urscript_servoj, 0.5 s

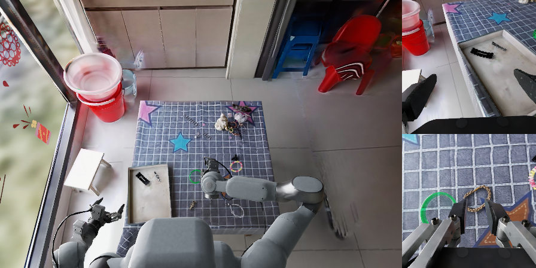R joints 11 46 -73 114 125 0 70, 480 -119 71, 49 -4 -87, -7 -100 1, 28. L joints 118 -73 -71 -134 -25 28 35, 303 326 155, 79 -23 -57, -27 -96 2, 100. Camera 4 -39 1291, 50 -3 -87, -1 -100 2
servoj([0.1987, 0.8045, -1.2713, 1.9937, 2.1826, 0.0044, 1.2228]) # right
rq_move(184) # right
servoj([2.0573, -1.2726, -1.2313, -2.3457, -0.4364, 0.4835, 0.6112]) # left
rq_move(0) # left

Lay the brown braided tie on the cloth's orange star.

servoj([0.1778, 0.7717, -1.2782, 1.9832, 2.1675, 0.0371, 1.2052]) # right
rq_move(183) # right
